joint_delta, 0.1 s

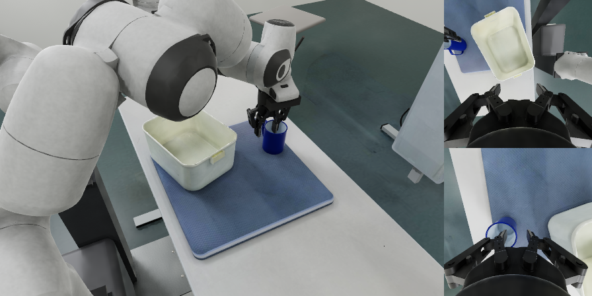R joints 17 37 15 -92 -12 126 81, 600 86 111, -2 -2 -100, -100 1 2, 48. L joints -1 -40 -1 -155 1 113 46, 325 245 287, -3 2 -100, -100 5 3, 85. Camera 190 -562 740, 27 68 -68, 93 -38 0

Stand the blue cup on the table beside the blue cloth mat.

R501514499505498519500460
